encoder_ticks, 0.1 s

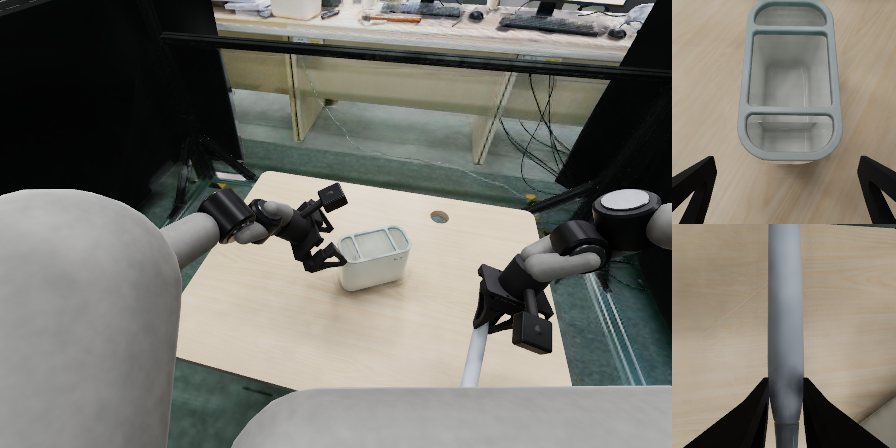R joints -45 72 -67 -111 -37 -45 -47, 327 -181 127, -18 30 -94, 27 93 24, 21. L joints -20 51 -36 -115 17 30 -42, 496 68 134, 20 -68 -71, -96 -29 1, 89. Torso joints 543. Base. Camera 64 62 642, 69 0 -72, 0 -100 -1
1541,2864,1290,788,1624,1539,1516,21,1824,2628,1636,742,2243,2388,1567,89,543,0,0,2048

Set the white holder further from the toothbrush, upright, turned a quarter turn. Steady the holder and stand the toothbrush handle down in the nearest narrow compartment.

1541,2864,1290,788,1624,1539,1516,15,1824,2617,1632,751,2231,2388,1567,90,543,0,0,2048
